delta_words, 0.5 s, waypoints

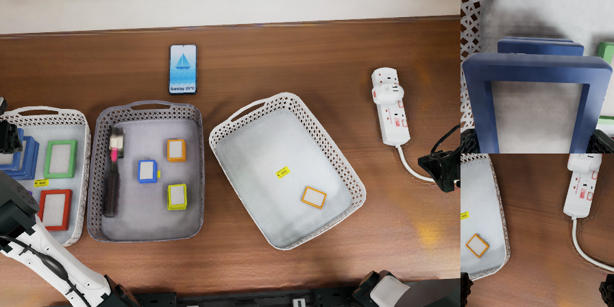R 391 644 241, -25 82 52, 95 11 28, 88. L -527 809 326, -5 100 6, 100 5 4, 65. Camera 905, 0 93 36, 100 1 0

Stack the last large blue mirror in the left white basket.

R right 0 tipaway 0 L left 2 down 34 away 2 tipnear 3 tipright 2 close 6
